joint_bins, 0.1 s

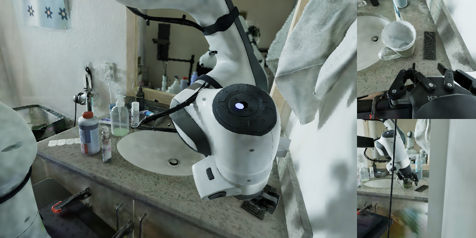R joints -1 -2 -47 -149 72 160 67, 348 -355 64, 55 -5 -83, -7 -100 1, 75. Camera -48 -370 409, 81 45 -39, 52 -85 10

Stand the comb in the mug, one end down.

126 134 129 132 144 121 119 219
